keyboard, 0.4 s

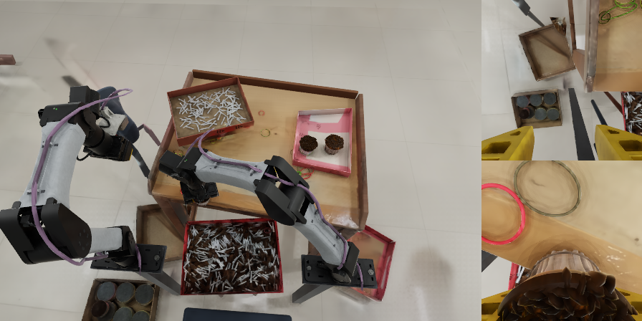R -129 849 385, -2 99 12, 96 -1 28, 51. L -355 689 442, 4 97 24, 99 0 -15, 40. Camera 881, 0 85 52, 100 0 0

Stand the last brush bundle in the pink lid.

R> d36 r40 w24 e1 x19
